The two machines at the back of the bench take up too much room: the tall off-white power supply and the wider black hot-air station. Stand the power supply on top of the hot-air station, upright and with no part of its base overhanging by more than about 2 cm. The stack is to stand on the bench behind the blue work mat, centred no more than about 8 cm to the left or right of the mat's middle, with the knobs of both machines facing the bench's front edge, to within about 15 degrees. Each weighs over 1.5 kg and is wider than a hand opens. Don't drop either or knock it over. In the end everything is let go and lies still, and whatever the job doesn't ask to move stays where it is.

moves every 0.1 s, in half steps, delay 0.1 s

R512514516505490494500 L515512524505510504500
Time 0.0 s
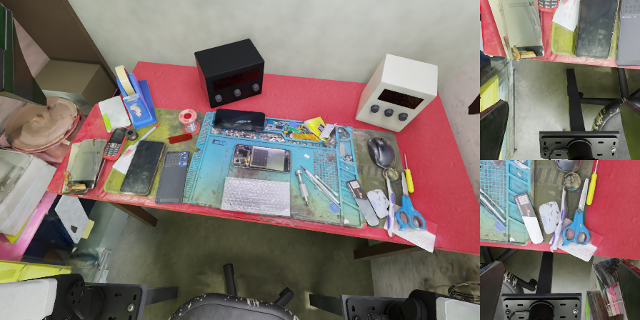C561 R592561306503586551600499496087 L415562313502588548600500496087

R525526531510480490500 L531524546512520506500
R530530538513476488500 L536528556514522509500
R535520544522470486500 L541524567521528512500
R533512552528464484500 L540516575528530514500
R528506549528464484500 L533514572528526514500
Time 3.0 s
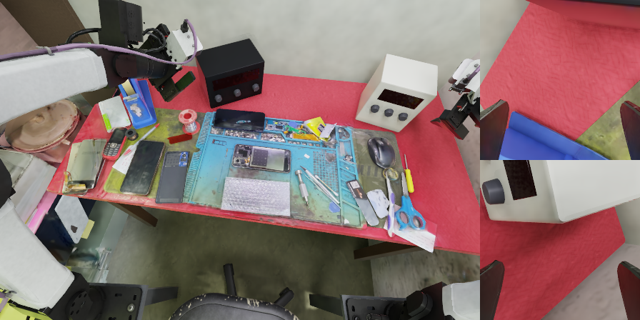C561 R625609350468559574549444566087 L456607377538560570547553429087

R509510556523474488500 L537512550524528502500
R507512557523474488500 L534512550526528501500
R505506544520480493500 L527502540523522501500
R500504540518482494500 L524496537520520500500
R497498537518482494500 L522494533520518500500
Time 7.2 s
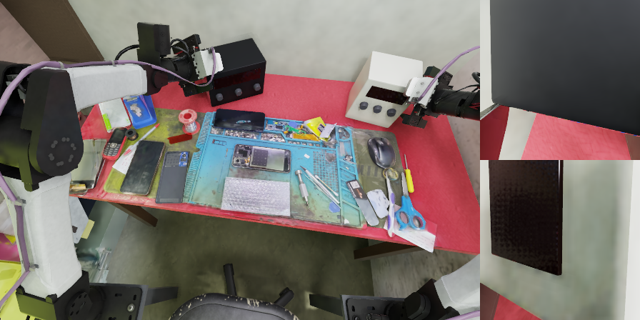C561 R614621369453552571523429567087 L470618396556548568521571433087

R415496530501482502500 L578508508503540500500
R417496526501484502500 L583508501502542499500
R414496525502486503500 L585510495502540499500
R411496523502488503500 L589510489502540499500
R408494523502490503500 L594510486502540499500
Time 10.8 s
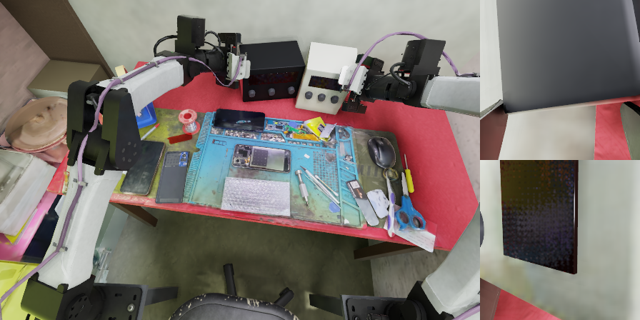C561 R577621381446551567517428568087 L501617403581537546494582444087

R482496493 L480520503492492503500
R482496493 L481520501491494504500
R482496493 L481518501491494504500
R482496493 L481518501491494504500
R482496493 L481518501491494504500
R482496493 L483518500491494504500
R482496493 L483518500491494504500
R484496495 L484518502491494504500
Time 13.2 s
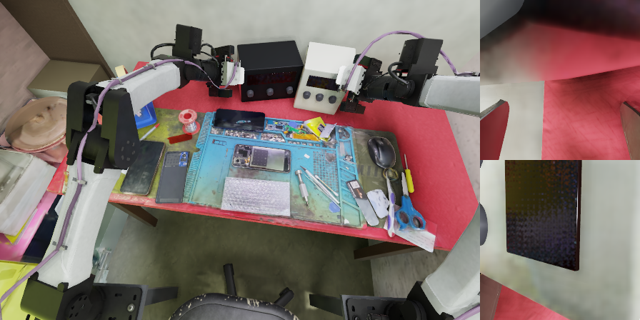C561 R575621380446552566516429569087 L493629401575550543494571429086

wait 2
L501496502
R511494495500504507500 L496482501500496493500
R522488489498508514500 L490470497498492487500
R530480483497514522500 L489458491496488481500
R540472483498520528500 L489444485494486475500
R545462480500524534500 L491432484495484469500
R549452479503530542500 L491420484497482465500
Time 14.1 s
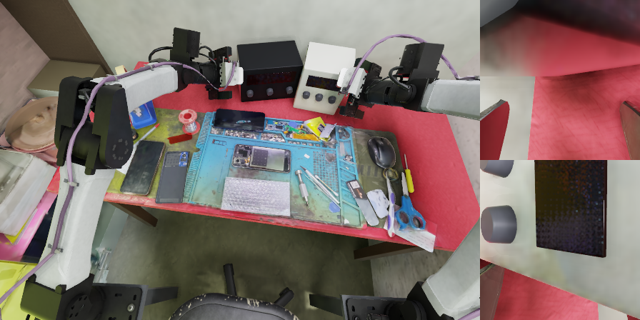C561 R574622375443551564522434572087 L492630397575548544501567425086

R556442479505538544500 L493406483500480460495
R565434480507544544500 L496392481503478456495
R571430482509548543495 L500378483507476452492
R578428485509552543495 L502362486513474451500
R583430489509556543494 L506348491518474450493
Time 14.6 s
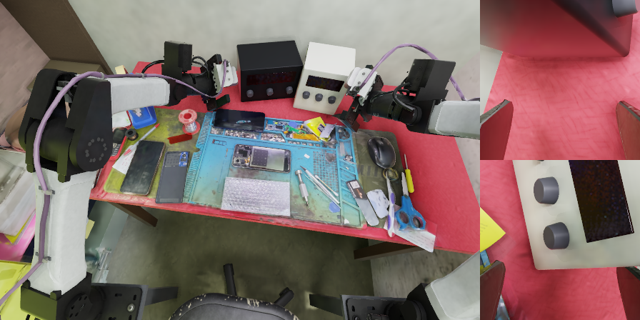C561 R568619363437541566545449574084 L489631387576544548523551417079

R588440505511550532500 L510348507527482458500
R589448524513542518500 L514354522531490468500
R589446519513546521500 L515352517531488465500
R587450503508550529500 L514350502528482460500
R588454505509548523500 L515354504530484463500
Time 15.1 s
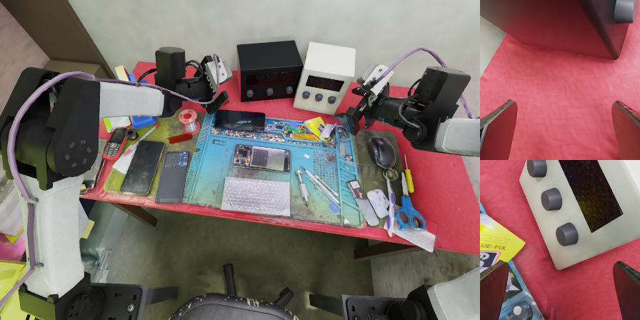C561 R567615357438532572561462569080 L487628383574538556541541418074

R592452524514544512500 L521348519535492470500
R597456538515540504500 L524350529539496476500
R599464537514540499500 L520358527540500480500
R595462522511548512500 L519354513536492471500
R595462522513546511500 L520358510536494474490
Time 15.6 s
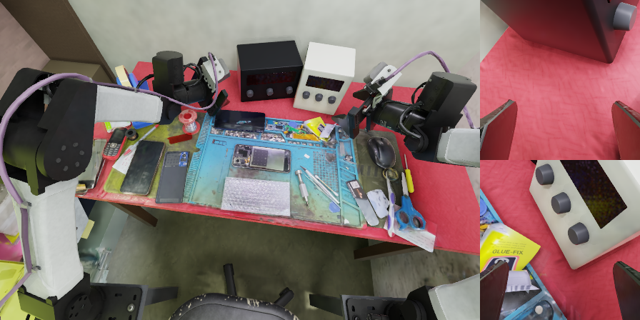C561 R567613355439528575568470567080 L487626381572533561550536421074

R581462513510550520500 L521366502530488466490
R565458514507550527500 L523380501526482461494
R555462511506554535493 L522396496520478456494
R549460516507556540493 L523400498517474453494
R543460521508556541493 L525392504519472449490
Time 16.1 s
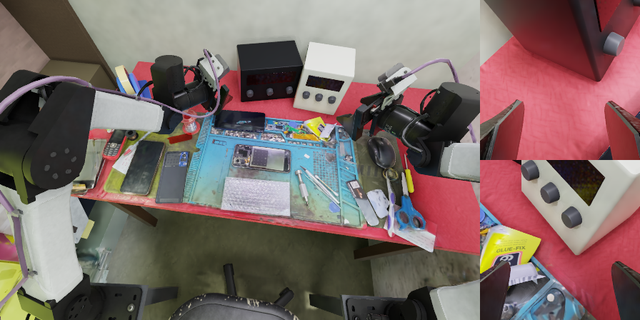C561 R570612351448523582582484556076 L489622377570525567562527426061

R539458523506556542500 L525388507521470447493
R542454524507558544495 L523390508521470447490
R544452523509560546500 L519396506520470446494
R545452521509560546495 L518402504518470447490
R545454521509560546500 L517408503517468445493
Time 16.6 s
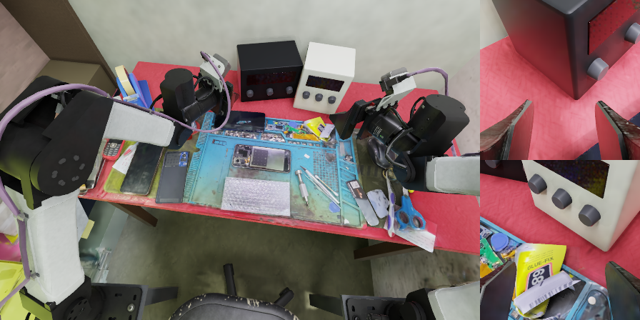C561 R565613349459519589591509540068 L493620375560515578578508438046

R547452523510562547495 L517414503515468447490
R545452521510562547500 L516422501514468445494
R547452520510562547495 L514430499513468446490
R550454521510562547500 L510440497510468446493
R551454519511564549495 L510450497508468447490
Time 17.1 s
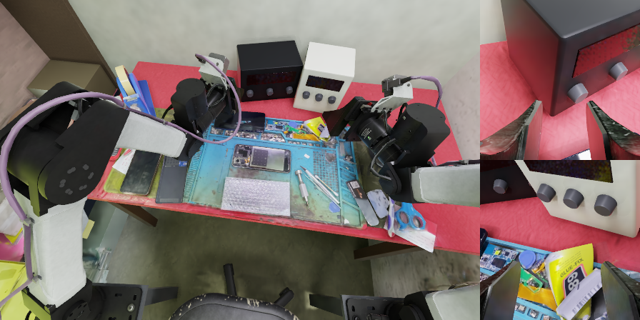C561 R560612348473518595592535519061 L497615373547505588588487454032

R550456518511564549500 L509458496507470448494
R549456516511564549500 L508464494504470448490
R549454516511564549500 L508468494504470448493
R551454515509564550495 L510470493504468448490
R552460514508564551495 L510472493504468448494
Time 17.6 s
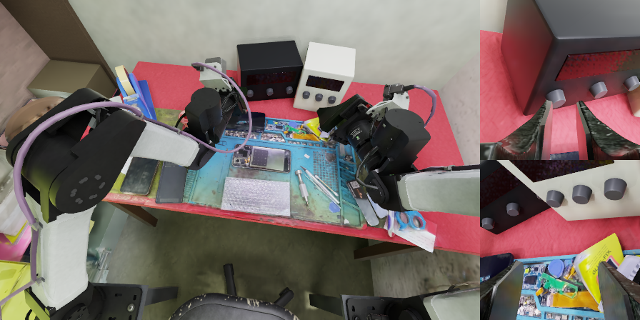C561 R556611347489518598582557499056 L501614370531501595589464471017

R553472511505562551494 L509470496504470448492
R553480511502562550500 L508466501505470446495
R551482512501562549495 L507464510507470448500
R552480517501560546500 L509468516506472451500
R553476525505560544500 L510474520506474454500
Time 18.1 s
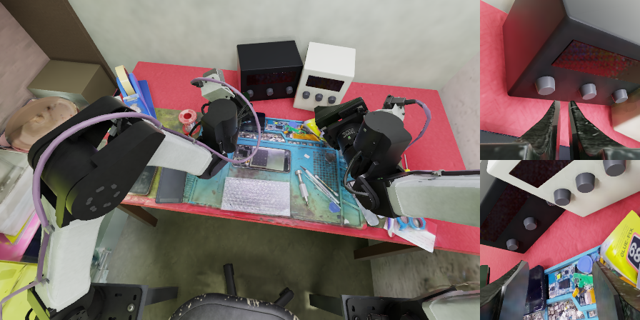C561 R552611345503522597562576481048 L503616368514502599582444489006

R555474534506558542500 L509484523503476456500
R555470541508556539500 L509492526502478462500
R555478541506552532500 L508496524500480466500
R556486539506548525500 L508496521502484472500
R554494537505544521500 L509496519503486473500
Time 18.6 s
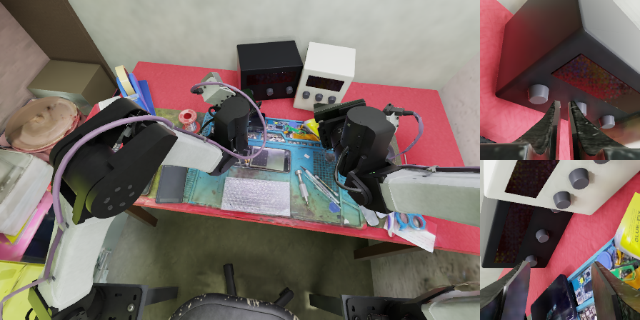C561 R551610347514528595540586469047 L503617371500503600570429502006

R554500537504542519500 L511496519504488475500
R553502538503540518500 L511498519503490478500
R552498537505538516500 L513496518505492479500
R552494534505536511500 L512490513505494484500
R554494530506532505500 L511486509508496487500
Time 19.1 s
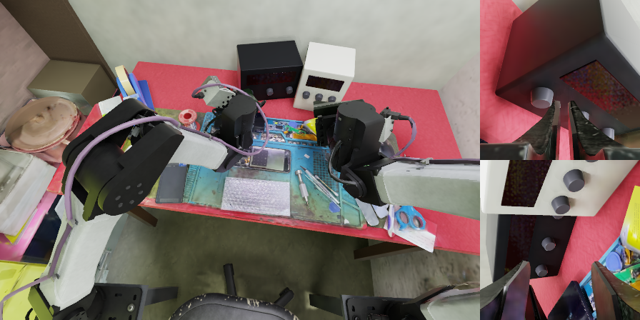C561 R550611348518532593527589464047 L503619374494506600563423509006

R556492529508530501500 L510484507507498490500
R554492527507530500500 L510482507507498490500
R554490527509530499500 L512482506509498491500
R549488523509526499500 L512480506509500491500
R543486518509520499500 L512480506510500493500
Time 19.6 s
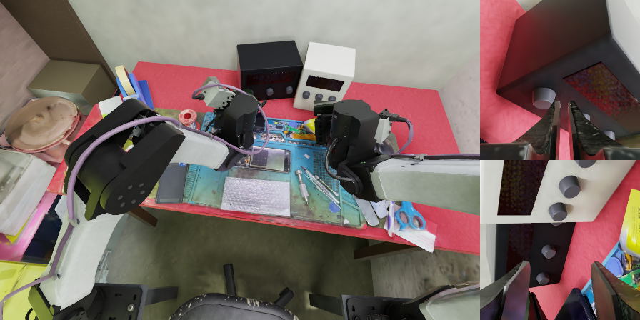C561 R551613350522533592524590462047 L504620374493507599561421510006

R534484512507516500500 L508484504508500494500
R521484509507510500500 L504484505508500494500
R508488504504504499500 L501486502505500496500
R501496502 L501488502
R500500500 L500492500
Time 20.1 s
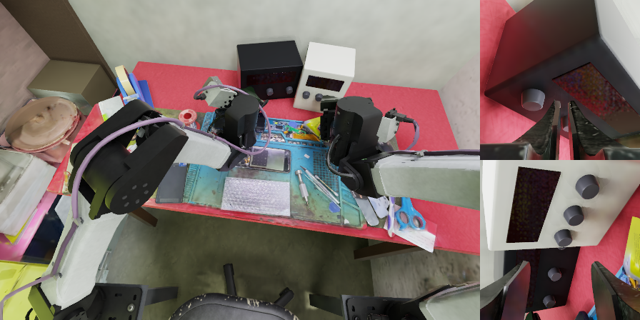C561 R556611352530529591521591464047 L505618375493504600559420508006

L500494500
hold
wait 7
R496508505500494500500 L499498508
R495514514503490500500 L499498516
R494520519506488501494 L499498523
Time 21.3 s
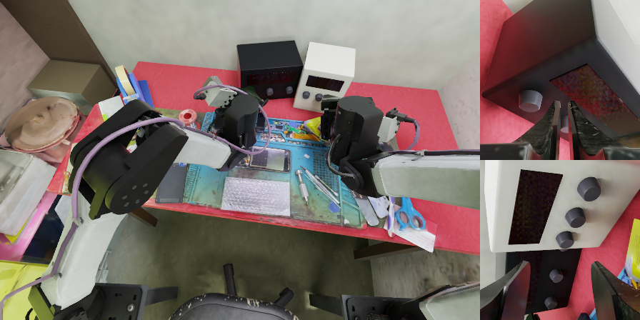C561 R557611353530529591521591464047 L505617375493503600558419507006

R491520521507484500494 L500506527
R485514521510482500494 L499520526
R484508522510480500500 L493536528492502506500
R484506522510482500500 L486546528490500510500
R484506522510482500500 L481548531490500510500
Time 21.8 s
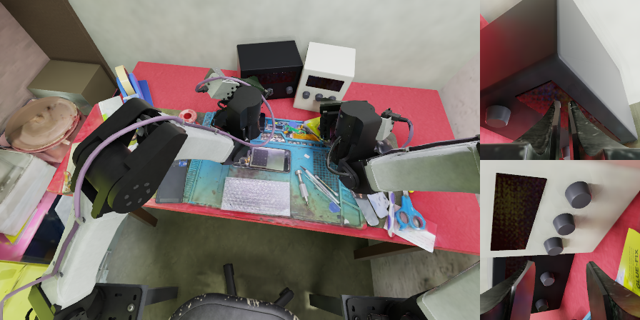C561 R557616356524527593523592467039 L507612378492499600555417504006

R485502521510484500500 L482544533491502509500
R485498521508488501500 L484540532490504507500
R487494519508490501500 L482540533490504507500
R487494519508492501500 L476538538489504508500
R491496514506494501500 L476538532490502507500
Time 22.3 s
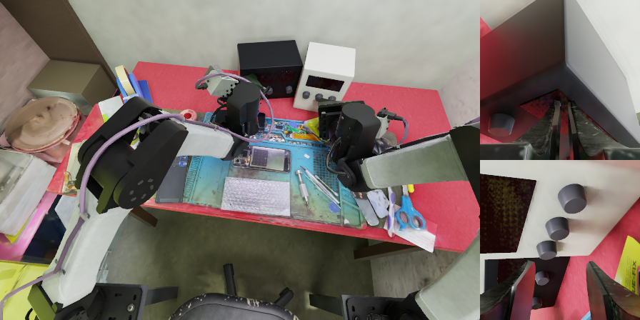C561 R557619359519525595525592471039 L506613382492500600555417504006

R492500513503496500500 L475540533490502507500
R492500513503496500500 L474540532490502507500
R494500512 L475540530490502507500
R496500508 L474540529490502507500
R494498505 L474542529490500507500
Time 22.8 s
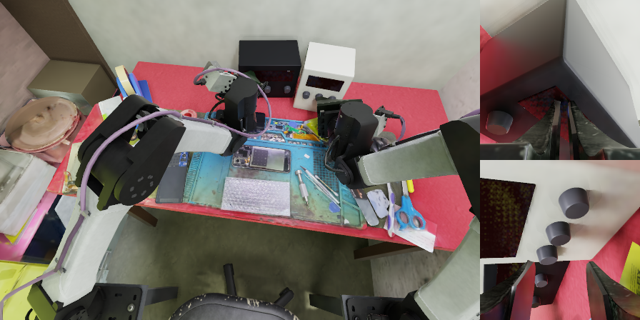C561 R557620361519524595525593471039 L505613384493500600556417504006

R494496505 L474542529490500507500
R492496503503496500500 L476542528490500507500
R491496504503496500500 L474542526490502507500
R492496503 L474542526490502507500
R494498502 L477542522490502507500
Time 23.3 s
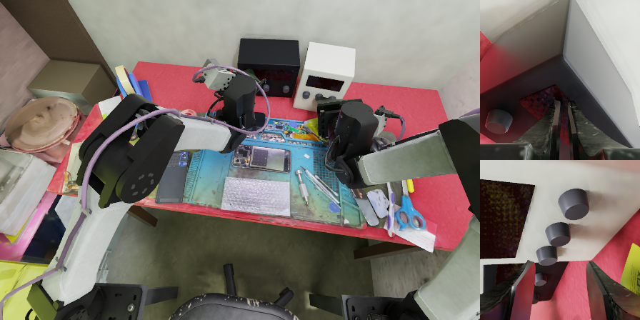C561 R556620362518524595525593472039 L505612386493500600556417504006

L477542522490500507500
L479542518490500507500
L479542518490500507500
L479542518490500507500
L479542518490500507500
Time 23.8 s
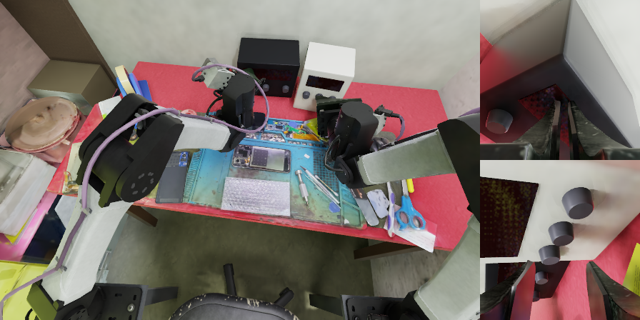C561 R556619362517523596525593473039 L504612387493500600556417504006

L481540514490500507500
L484536509492500506500
L494524502494500505500
L496520501495500504500
L496520501495500504500
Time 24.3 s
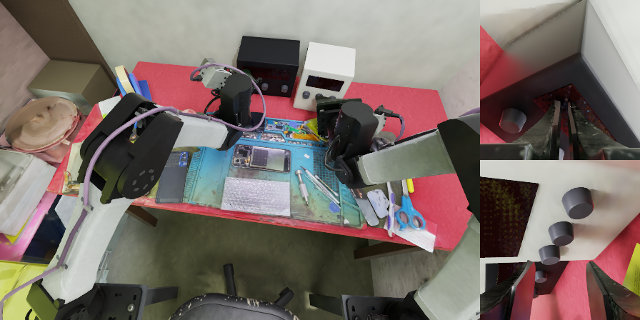C561 R556619362517523596525593473039 L502615389493502600557418505006

L496520501495500504500
L496520501495500504500
L496520501495500504500
L496520501495500504500
L496520501495500504500
L496518501495500504500
L496518501495500504500
L496518501495500504500
L496518501
L496516501
L496516501
L496516501
L496514501
L496514501
L496514501
L496514501
L496512501
L496512501
L496512501
L496512501
L496512501
L496510501
L496510501
L496510501
L496510501
L496510501
L496508501
L496508501
L496508501
R501500504 L493504480498500501507
R500502507 L490500460498500501507
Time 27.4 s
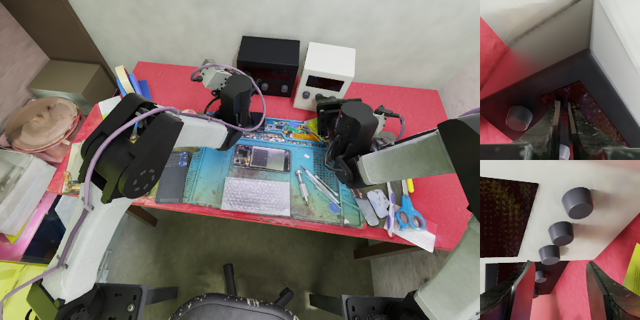C561 R556619362517523596525593473039 L502617389493503600558419506007

R498502511 L494492440495502496514
R498502514 L511458427501506487510
R500502517 L533404426506508474518
R501504522 L541398420502512466513
R504506522 L560394416499516458519
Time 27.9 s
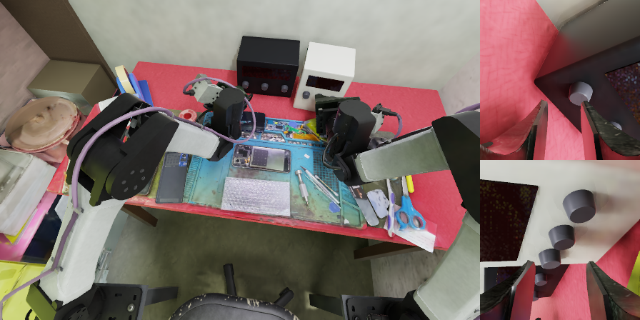C561 R555620364517523596525593473039 L496626381492514599560421516029

R507506522 L571394414496518451512
R509506519 L577396419494520448520
R511506515 L577402422491520447513
R510508510 L581412431489520448516
R509510509 L587420436488520449508
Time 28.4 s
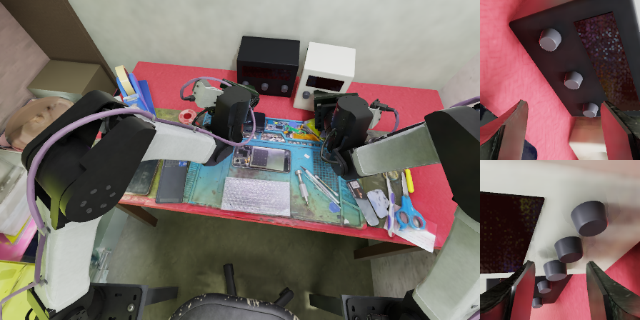C561 R555620368517521596524594475039 L503620370503525597544412521058

R509512509 L595424443489518451513
R509512509 L601418451490518453508
R509512506 L606402462495518452513
R508512504 L599398470499516454508
R508512501 L585410470499514461505
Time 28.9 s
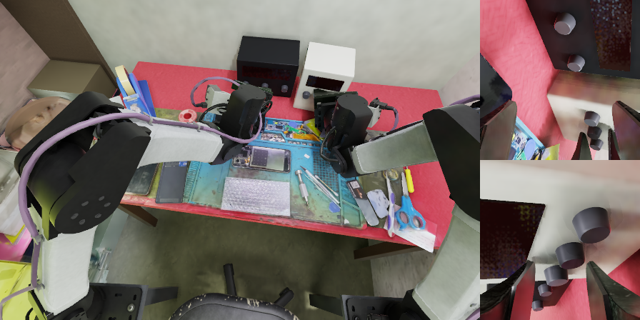C561 R555620369517521596524594475039 L515620364517536592528409530077

R507512502 L568424470502510469500
R507510502 L560430471503510473508
R504506502 L560434471504508475508
L560432474504508475506
L561434475505508476500
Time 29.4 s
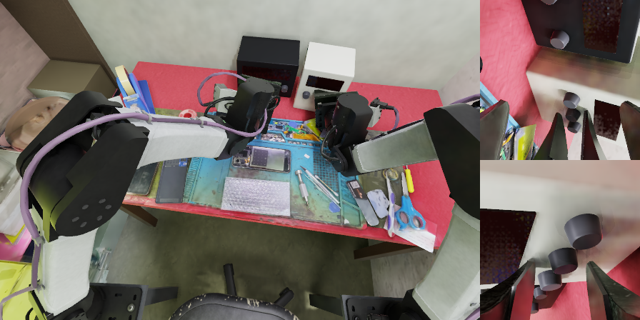C561 R556621369517523596525593473039 L521617363524539589519408535086

L560440474505510476500
L557444473505510479500
L557450473503510480500
L553454474505508484500
L548456475507506485500
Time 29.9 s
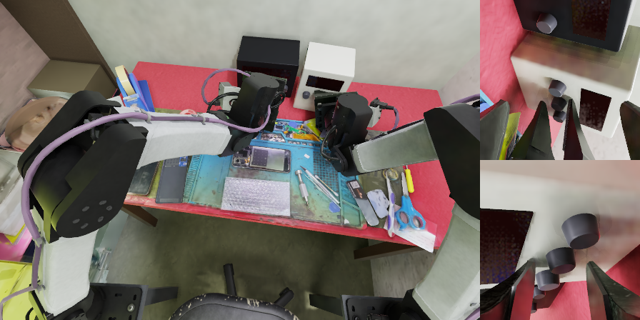C561 R556621369517524596525593473039 L525614363528539588513408537086

L541458475508506487500
L539458476508506487500
L538454477508506487500
L538454477509506489500
L533456481509504489500
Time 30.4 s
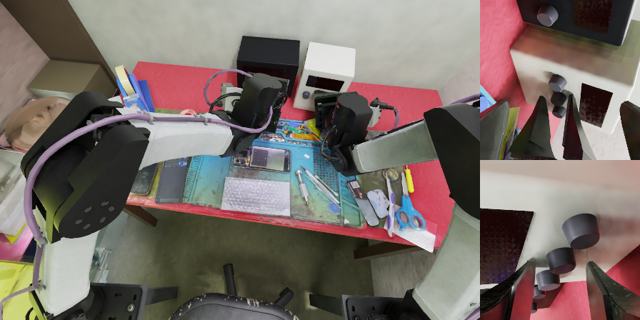C561 R556621369517524596525593473039 L527614361529540587513408537086

L523456491509502489500
L510458503510500490500
L500460510509498491500
L497466510508498494500
L498472507505498496500
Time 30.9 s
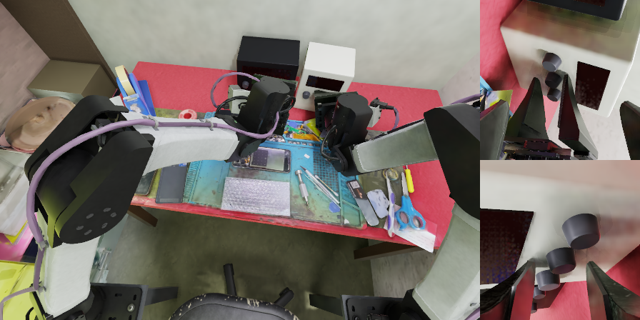C561 R556621369517523596525593473039 L532612359533537587511407535086

L496476505
L497480502
L496484501
L497486500
L497490500
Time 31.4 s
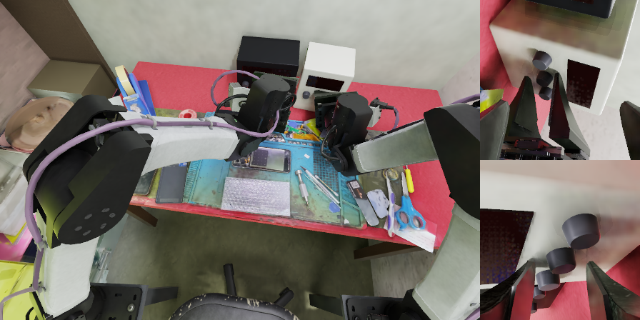C561 R556621369517523596525593473039 L532610359534535587509406534086

L497498500
L497504500
L496508501
L496506501
L497508500
L499508498
L499506498
L497506500
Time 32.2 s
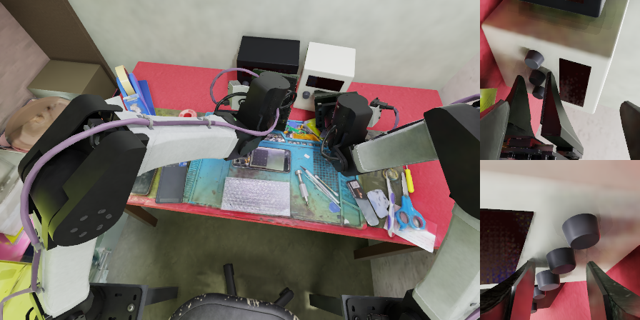C561 R556621369517523596525593473039 L532608359533534588508406533086

L497506500
L499508498
L500506497
R503500500 L499506498
R504498502 L499506498
R504498502 L499506498
R504498502 L499506498
R504498502502498499461 L499506498
R504498502502498499461 L499506498
R501498502503498500480 L499506498
R501496502503500500480 L497504500
R501496502503500500480 L500504500
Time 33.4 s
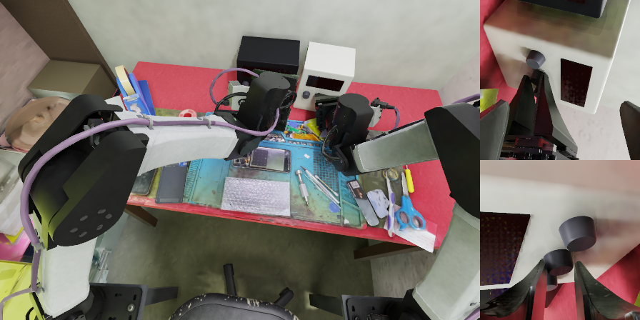C561 R557622369517524596526593472021 L532608359533535588509406534086

R501496502 L500504500
R501496502
R501496502
R500496500
hold
hold
R500496500
hold
hold
R500496500
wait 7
R500488500
R500478500
R500470500
R500460500
R500460500
R500460500
R500458500
R500458500
R500458500
R500458500
R498458501
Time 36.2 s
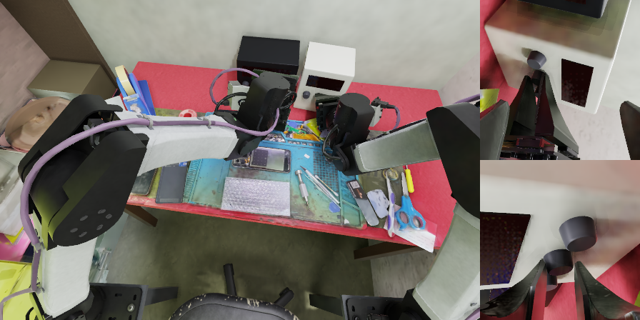C561 R557622369516525595526592472021 L532608359533535588509406534086

R498460504
R498460507508500501490
R498462507510500503490
R497464510511500502490
R497464510512500503490
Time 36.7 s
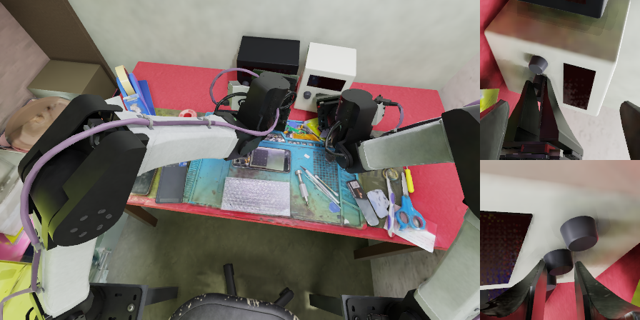C561 R557621368516529594527591468021 L532608359533535588509406534086

R497462510512500503490
R497462510512500503490
R497462510512500503490
R497462510512500503490
R497464510512500503490
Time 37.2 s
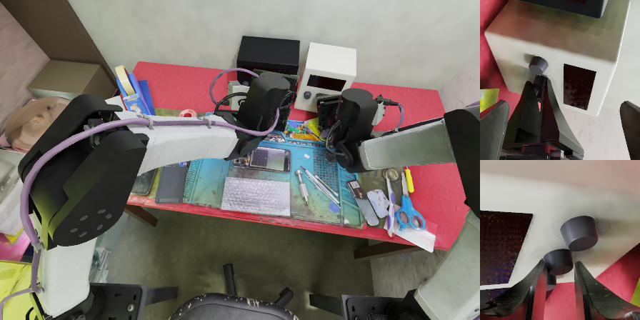C561 R557621368516529594527591467021 L532608359533535588509406534086

R497464510512500503490
R497464510512500503490
R497464510512500503490
R497466510512500503490
R497468510512500503490
R497470510512500503490
R497472510510500503490
R497474510510500503490
R497474510510500503490
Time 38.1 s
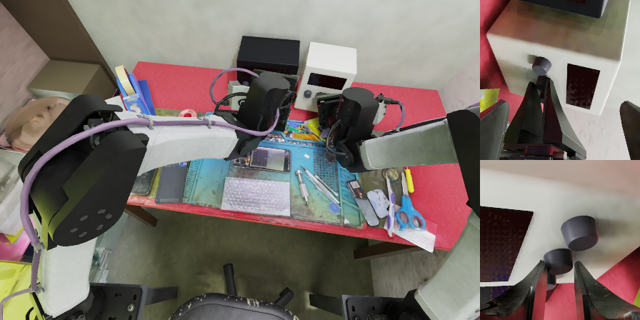C561 R557620368516528595527591468021 L532608359533535588509406534086

R497476510510500503490
R499478508510500503490
R498480507510500503490
R498482507510500503490
R498482507510500503490
R498482507510500503490
R498482507510500503490
R498482507510500503490
R498482507510500503490
R498482507510500503490
R498482507510500503490
R499482506508500501490
R499482506508500501490
R499478506504500505490 L506504501
R499476506499500506490 L512508503500502497500
R499472506495500506490 L519510506
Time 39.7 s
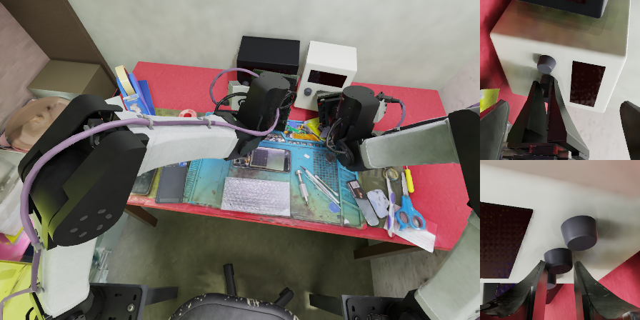C561 R557618369516528595527591469020 L532608359533535588509406534086

R501472502492500506490 L521512509499504496500
R502472499490500507490 L524512509499506496500
R500472497489500505490 L526510508499506496500
R500472497489500505490 L528510507499506496500
R500474497488500507490 L528512507499506496500
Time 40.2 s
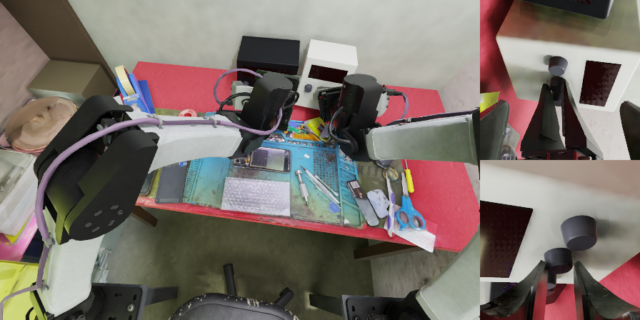C561 R557616370516535592524589462020 L534610361534534588509406533086

R502474496488500507490 L526514508499506496500
R502476496488500507490 L526514508499504496500
R504476495486500505490 L527512510
R501478494486500505490 L527510510
R502478493486498505490 L526510508
